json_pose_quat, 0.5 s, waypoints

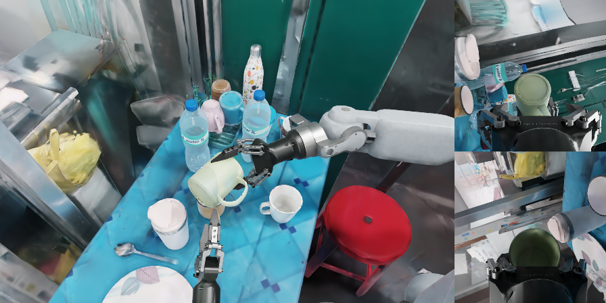R 474 -9 249, 44 88 -19, -37 -2 -93, 80. L 417 74 246, 69 -71 16, -26 -3 97, 102. Camera 209 239 780, 44 -45 -78, -71 -70 0
{"right": {"position": [0.474, -0.009, 0.249], "rotation": [0.634, -0.711, 0.301, -0.044], "gripper": 0.080}, "left": {"position": [0.417, 0.074, 0.246], "rotation": [0.673, 0.622, 0.179, 0.358], "gripper": 0.102}}

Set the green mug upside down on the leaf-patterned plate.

{"right": {"position": [0.474, -0.008, 0.252], "rotation": [0.636, -0.710, 0.300, -0.045], "gripper": 0.039}, "left": {"position": [0.469, 0.028, 0.256], "rotation": [0.668, 0.625, 0.184, 0.360]}}
